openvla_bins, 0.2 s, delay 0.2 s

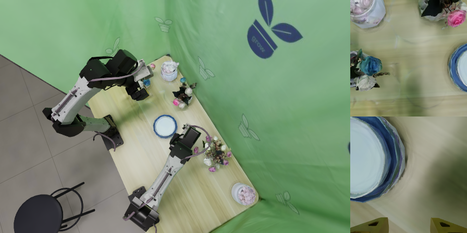R 21 121 902, -8 -10 99, 86 50 12, 29. L -151 -147 789, 41 -1 91, 45 87 -20, 94. Camera 1035, 0 -24 -97

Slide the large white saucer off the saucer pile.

127 124 132 128 126 125 78 128 128 128 128 128 128 255
